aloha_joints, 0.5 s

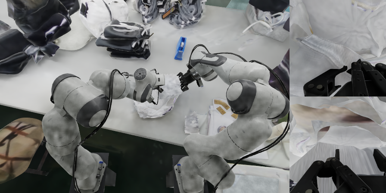R joints -53 26 49 -123 27 124 -125, 512 -219 139, -15 67 -73, -98 -20 2, 62. L joints -35 16 -7 -131 -18 176 22, 497 -109 149, 34 -35 -88, 72 70 0, 0. Camera -129 -22 1104, 50 1 -87, 3 -100 1
[-0.619, 0.279, -0.116, -2.289, -0.321, 3.072, 0.377, 0.00, -0.929, 0.454, 0.852, -2.153, 0.468, 2.165, -2.189, 0.71]

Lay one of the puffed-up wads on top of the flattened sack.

[-0.607, 0.353, -0.149, -2.263, -0.341, 3.145, 0.391, 0.00, -0.898, 0.487, 0.859, -2.145, 0.455, 2.197, -2.191, 0.70]
